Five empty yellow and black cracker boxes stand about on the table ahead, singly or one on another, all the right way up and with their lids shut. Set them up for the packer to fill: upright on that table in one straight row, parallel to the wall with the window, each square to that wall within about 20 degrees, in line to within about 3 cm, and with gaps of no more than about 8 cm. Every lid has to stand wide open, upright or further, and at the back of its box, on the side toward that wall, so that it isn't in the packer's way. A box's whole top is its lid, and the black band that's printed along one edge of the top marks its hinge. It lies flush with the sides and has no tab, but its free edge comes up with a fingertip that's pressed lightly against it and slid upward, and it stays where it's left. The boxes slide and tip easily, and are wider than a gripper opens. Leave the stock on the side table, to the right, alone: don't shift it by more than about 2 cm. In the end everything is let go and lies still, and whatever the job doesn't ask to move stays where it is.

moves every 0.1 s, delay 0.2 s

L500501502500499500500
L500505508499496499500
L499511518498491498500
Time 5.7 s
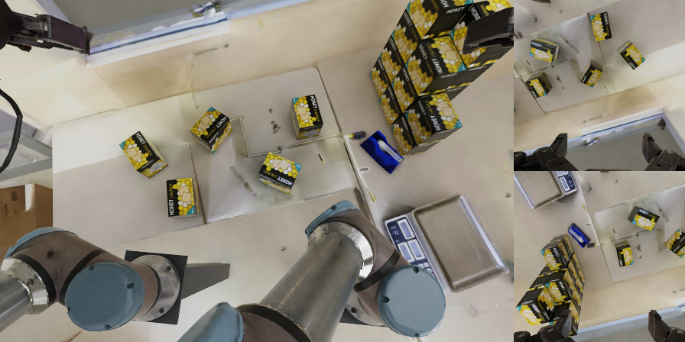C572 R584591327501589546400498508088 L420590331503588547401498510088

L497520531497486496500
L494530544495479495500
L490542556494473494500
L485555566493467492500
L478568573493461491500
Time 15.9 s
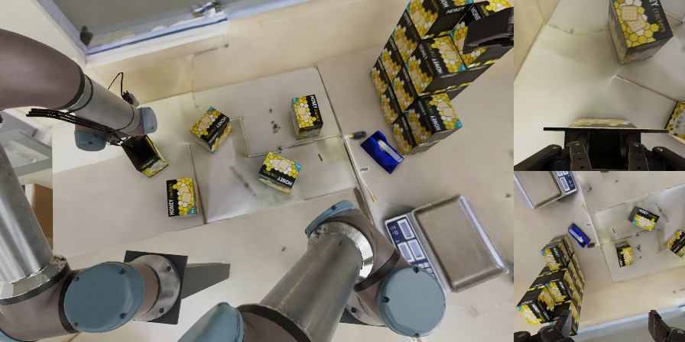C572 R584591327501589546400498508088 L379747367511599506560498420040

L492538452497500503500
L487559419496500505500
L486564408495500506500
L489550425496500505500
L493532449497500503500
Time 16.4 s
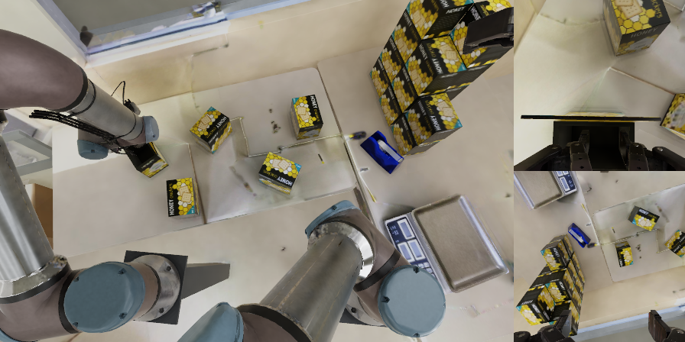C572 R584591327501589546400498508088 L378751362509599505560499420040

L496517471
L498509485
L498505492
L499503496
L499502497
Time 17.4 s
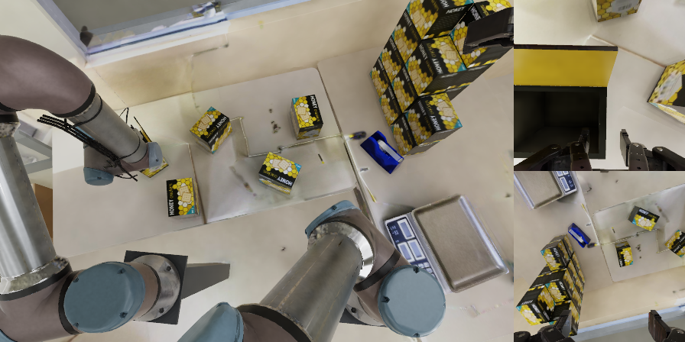C572 R584591327501589546400498508088 L375763343505600501560498420040

L501504502500501500500
L502509503
L502514503500502500500
L502517503
L502516502
L502515502
L502513502
L502511501
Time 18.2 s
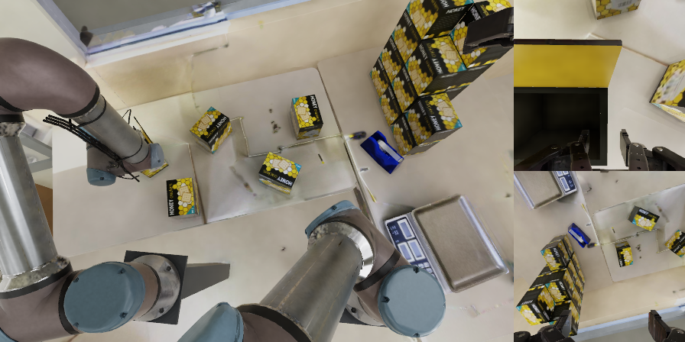C572 R584591327501589546400498508088 L375767343505600501559498420040

L501510501
L501509501
L501511501
L501512501
L501511501
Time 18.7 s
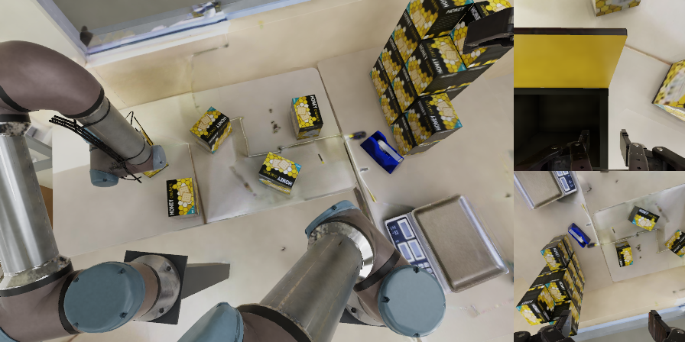C572 R584591327501589546400498508088 L376771343505600501559498419040

L501508501500500500461
L501504501500500500461
L501501501500500500461
hold
L501499501501500500470
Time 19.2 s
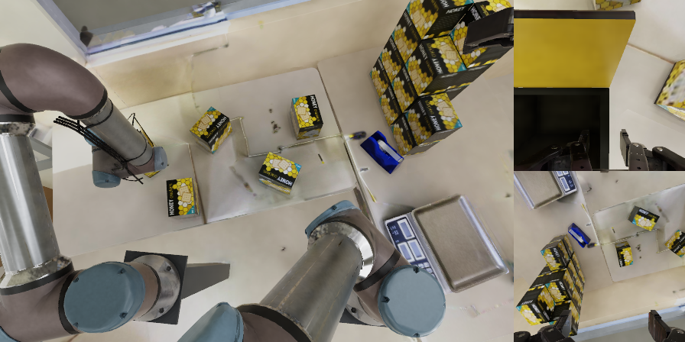C572 R584591327501589546400498508088 L376773343505600501559498419035

L501498501501500500486
L501498501501500500491
L501497501500500500492
L496485502500498500492
L491472502500495500492
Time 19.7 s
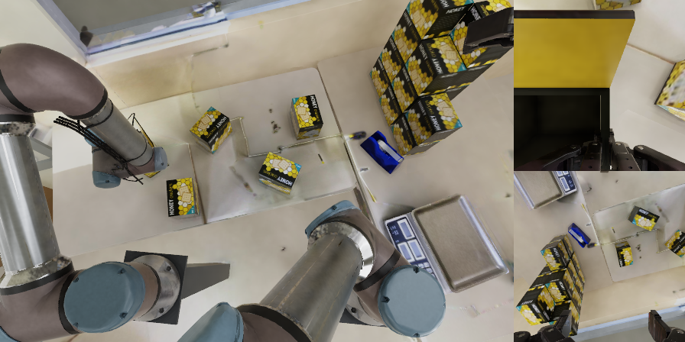C572 R584591327501589546400498508088 L376773343505600502559498419009

L491473502500495500492
L492479501500495500492
L494487500
L497493500
L498496500
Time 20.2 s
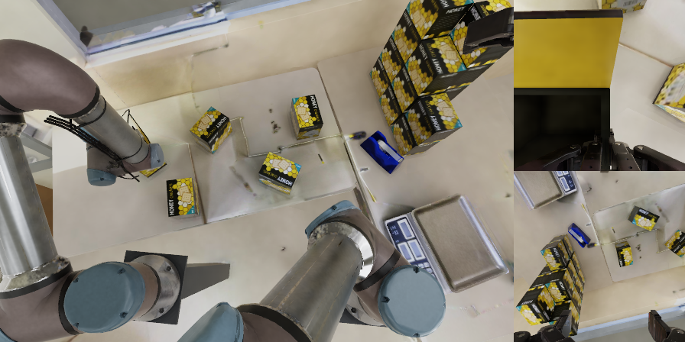C572 R584591327501589546400498508088 L374767344505600502562498422008

L498498500
L499499500
L499499500
hold
hold
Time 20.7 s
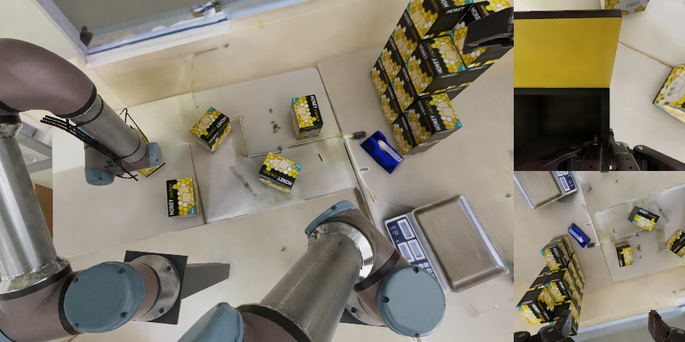C572 R584591327501589546400498508088 L374766344505600502563498423008

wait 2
L495502502500498500492
L482504507500491501492
L462507514500480501492
L437511520500468502492
L412513523500456502492
L389513522500446502492
L372512517500440502492
L397509510500452502492
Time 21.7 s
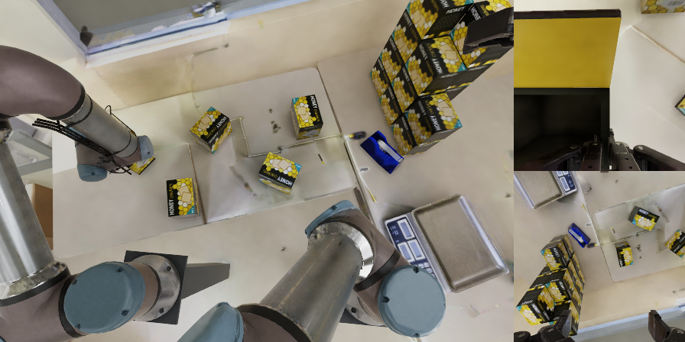C572 R584591327501589546400498508088 L360768348503600503580499440008

L392506503500451502492
L392504496501452502492
L390502491501452502492
L398501487501456501492
L419500487501465501492
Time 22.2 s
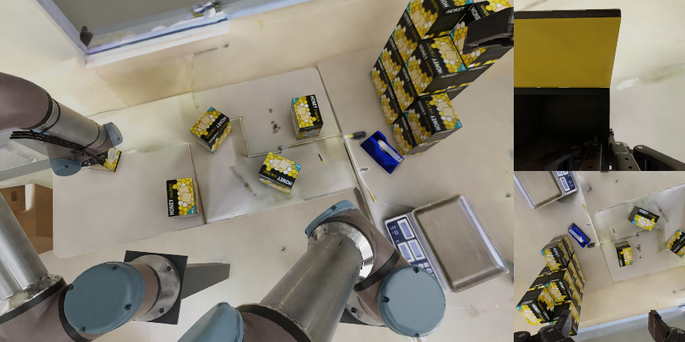C572 R584591327501589546400498508088 L327770352499600504599501490008

L445500489500476501492
L468501493500486500492
L483501496500493500492
L492502498500497500492
L497502499
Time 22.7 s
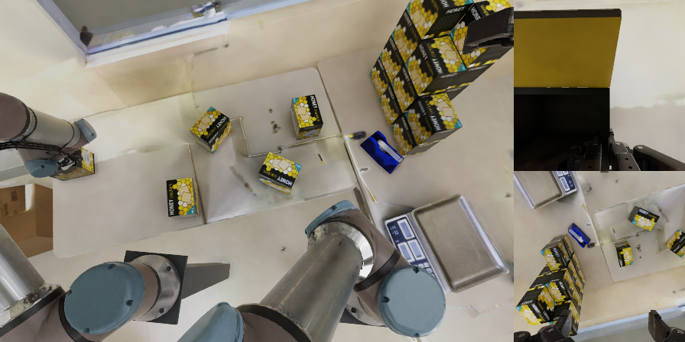C572 R584591327501589546400498508088 L305770350496600504597503522008

L499502499
hold
hold
hold
hold
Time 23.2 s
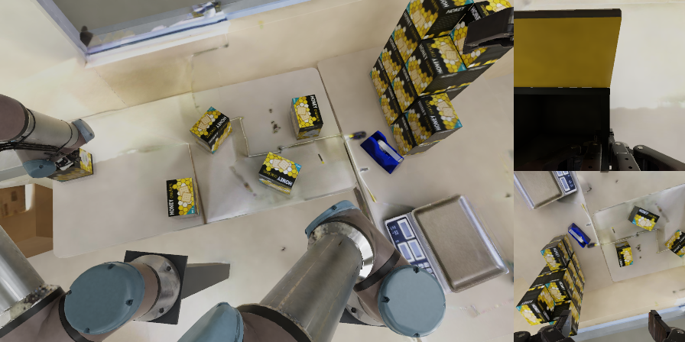C572 R584591327501589546400498508088 L303770349496600504597502525008

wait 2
L500504499
L500508497
L500508497500500500532
L500507497500500500532
L500504498500500500532
L500502499500500500532
L500501499500500500526
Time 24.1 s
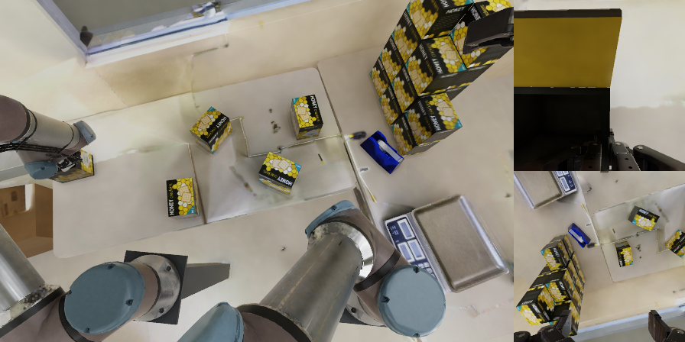C572 R584591327501589546400498508088 L303772348496600504597503525011

L500501499500500500510
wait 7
L500488500
L500476500
L504462503500502500500
L508450506500505500500
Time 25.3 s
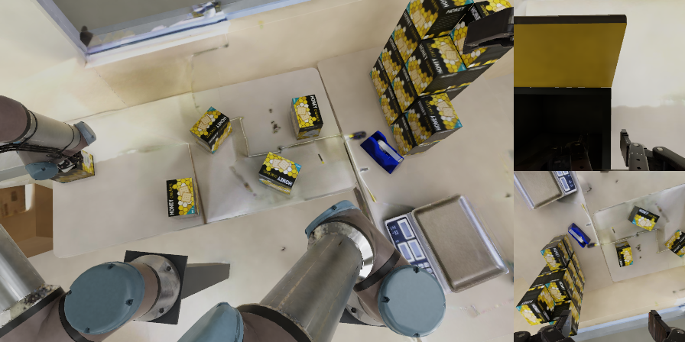C572 R584591327501589546400498508088 L303772348496600504597503525040

L518445510500512501500
L528441515499518501500
L535439518499523501500
L540438520499526501500
L532452516499521501500
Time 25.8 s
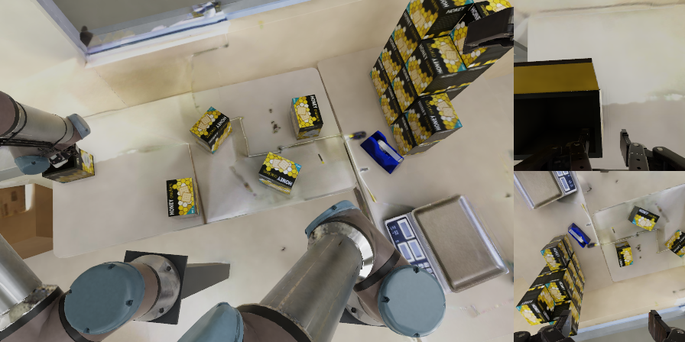C572 R584591327501589546400498508088 L307759349496600504599503517040

L523467511500515501500
L513481507500509501500
L507490504500504500500
L503494503
L501496502
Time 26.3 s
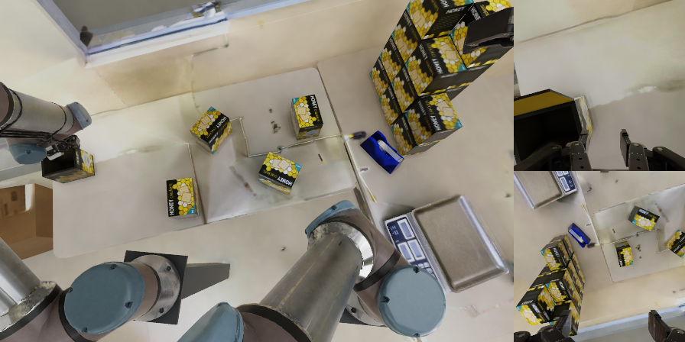C572 R584591327501589546400498508088 L315746353496600504600504498040

L501497502
L500498502
hold
hold
hold
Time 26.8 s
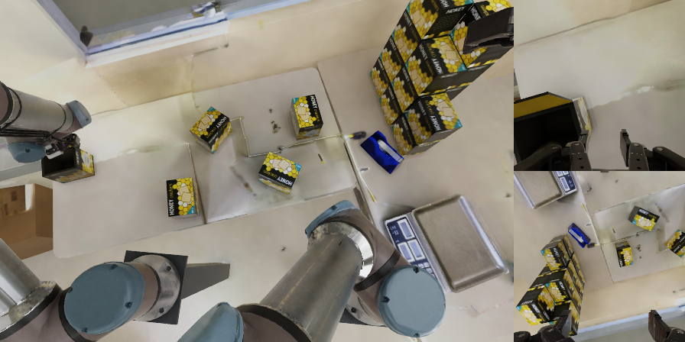C572 R584591327501589546400498508088 L316745354497600504600504496040

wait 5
L502502501500502501500
L509504507500507501500
L519506517499514502500
L533509529498523503500
L546512540497533503500
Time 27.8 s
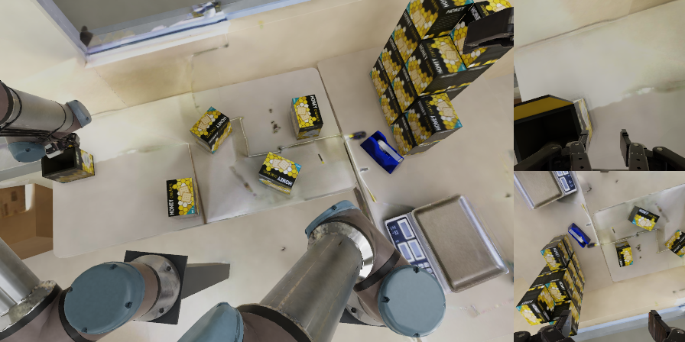C572 R584591327501589546400498508088 L316745355496600504600504495040

L560515551496542504500
L573517559496550505500
L586520564495557506500
L598522567495562507500
L609523567494567508500
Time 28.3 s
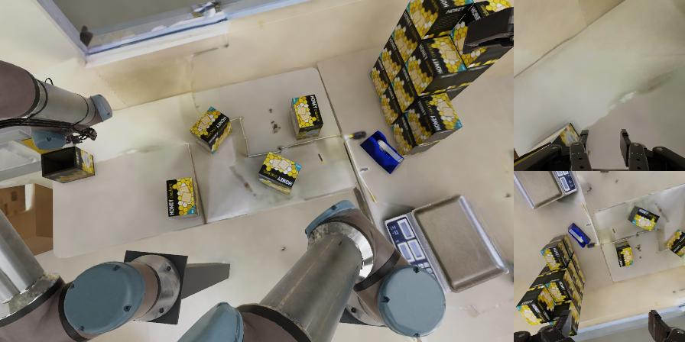C572 R584591327501589546400498508088 L330748367494600503592507461040

L586518550495552506500
L592518548495554506500
L598519545494556506500
L610521545494562507500
L619522542493566508500
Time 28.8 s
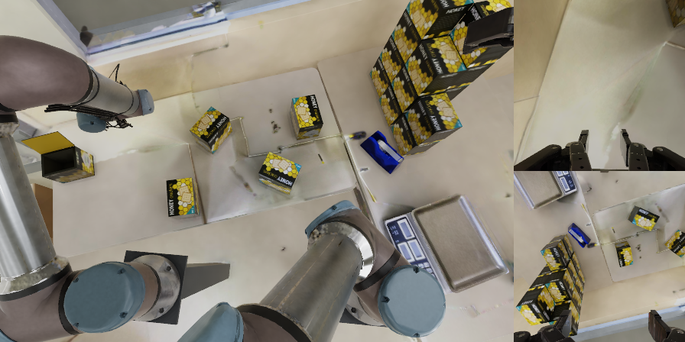C572 R584591327501589546400498508088 L359754385489599503552509415040

L594517531495552506500
L594517526495551507500
L592516522495549506500
L595516519495550507500
L593516515495549507500
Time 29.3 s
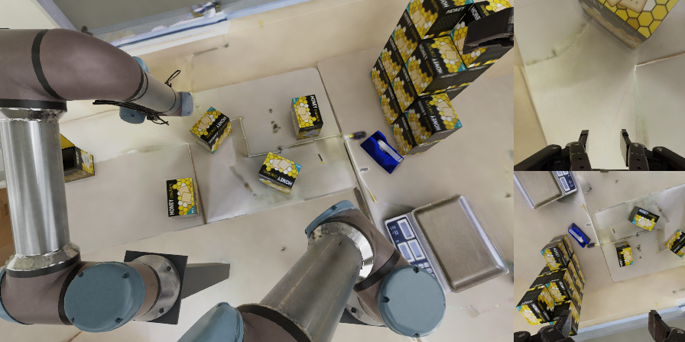C572 R584591327501589546400498508088 L389760396484599506494505400040

L585514511495544506500
L571512507496536505500
L552509504497527504500
L534506502498517503500
L520504501499510502500
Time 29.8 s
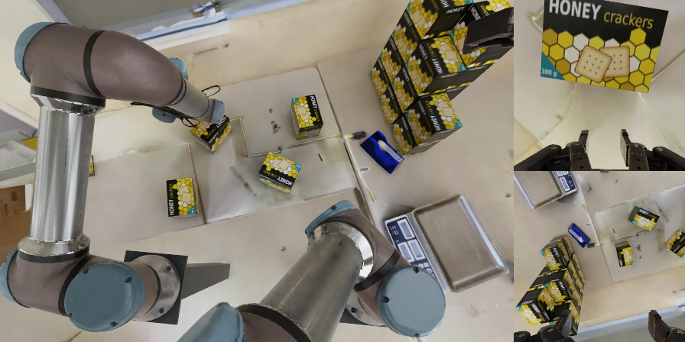C572 R584591327501589546400498508088 L415765400482598509449498414040

L510502501499505501500
L505501500
L503501500
hold
hold
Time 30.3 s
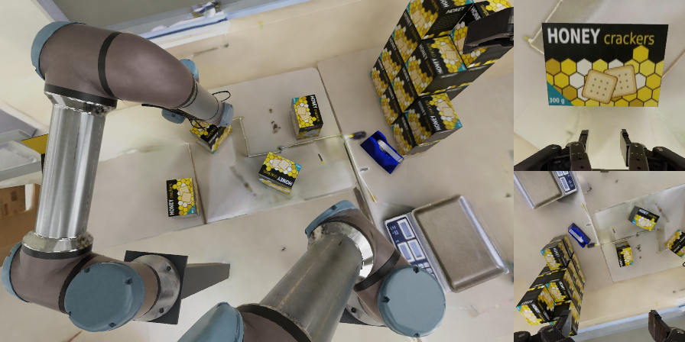C572 R584591327501589546400498508088 L421766400481598510440496420040

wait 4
L499504500
L500509500
L500514500
L500517500
L500516500
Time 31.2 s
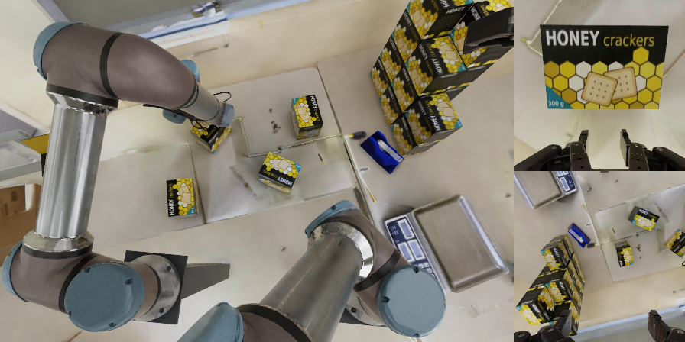C572 R584591327501589546400498508088 L422767400481598509440496420040

L500514500
L500512501
L500510501
L501510501
L501510500
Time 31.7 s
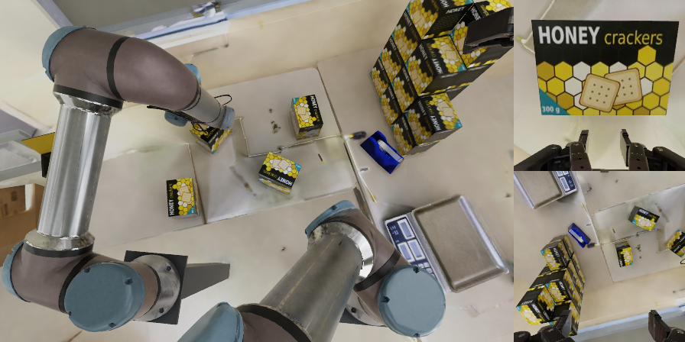C572 R584591327501589546400498508088 L422771400481598509440496420040

L501513500
L501516500
L502516499500500499500
L504517498
L508511496
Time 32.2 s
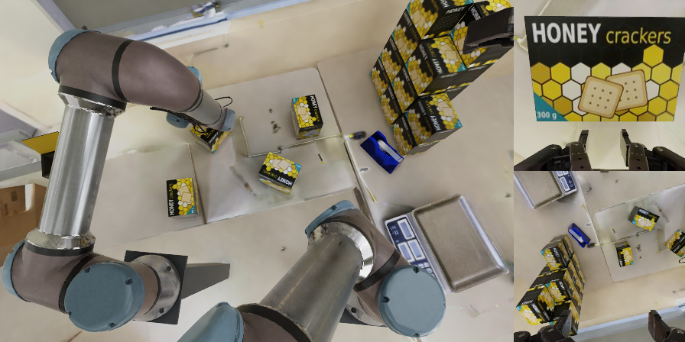C572 R584591327501589546400498508088 L422775400481598509440496420040

L510506493
L512499492
L512494491
L511488492
L511482494
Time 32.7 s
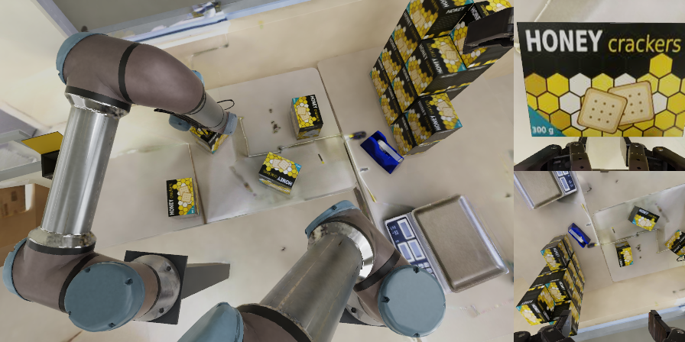C572 R584591327501589546400498508088 L424778398481598509440496420040

L511475495499500498500
L510470495498500496500
L512464494493499490500
L514460493489499484500
L516458490486499480500
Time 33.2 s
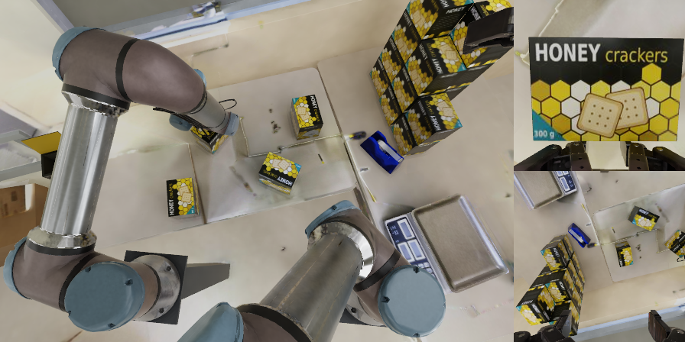C572 R584591327501589546400498508088 L428773396483598508439496421040

L519457488484499477500
L520461488487499481500
L520466488491499486500
L518472489495499492500
L516478490497499496500
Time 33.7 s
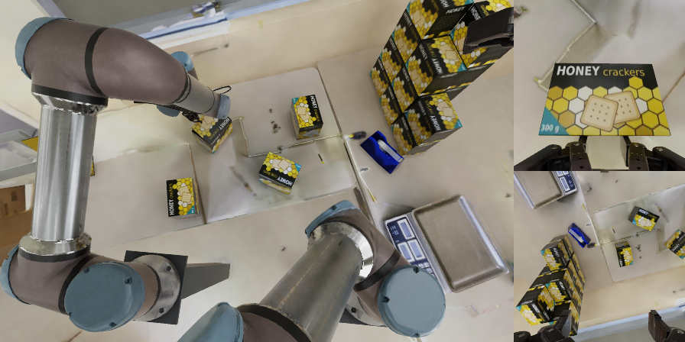C572 R584591327501589546400498508088 L432763393499600495439496421040

L515482490
L515485490
L515488490
L516490489
L516493489
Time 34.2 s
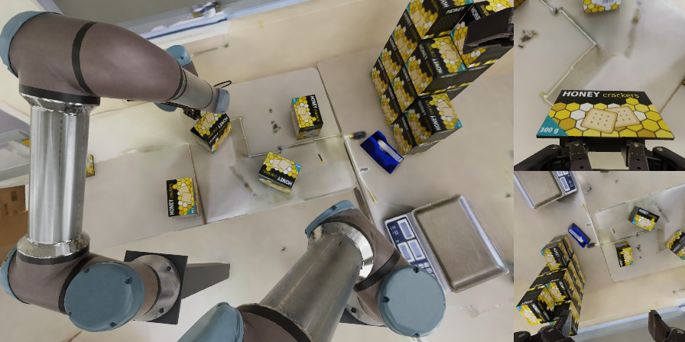C572 R584591327501589546400498508088 L438756390506599490440496420040

L517494489
L517496489
L517496489
L513497492
L512498492
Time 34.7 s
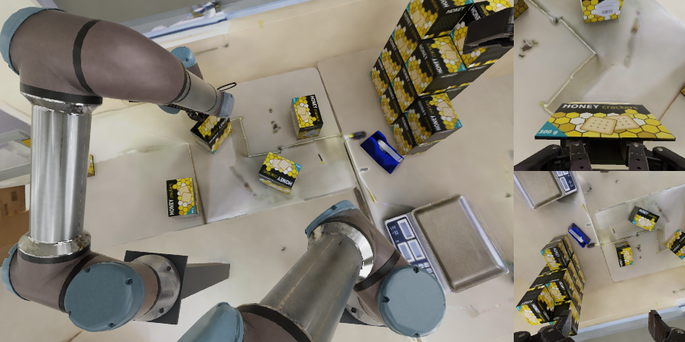C572 R584591327501589546400498508088 L442754386506599490440496420040

L512498492
L511498493
L511497493
L510497494
L510496494
